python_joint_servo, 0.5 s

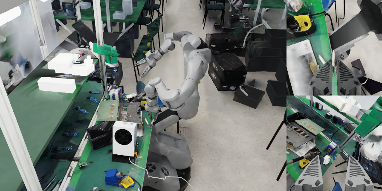R joints -139 -62 65 -167 115 -64 -55, 362 -256 259, 75 3 -66, 35 -87 35, 119. L joints 13 60 101 -145 -4 56 -59, 280 98 36, -8 -15 -98, -90 43 1, 20. Camera 502 1573 1275, -8 -82 -56, -100 10 0
right.servo_j([-2.420, -1.081, 1.141, -2.921, 2.007, -1.111, -0.965])
right.gripper.move(0.119)
left.servo_j([0.220, 1.056, 1.770, -2.529, -0.066, 0.984, -1.034])
left.gripper.move(0.020)

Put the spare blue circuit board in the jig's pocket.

left.servo_j([0.222, 1.051, 1.780, -2.509, -0.058, 0.961, -1.032])
left.gripper.move(0.022)
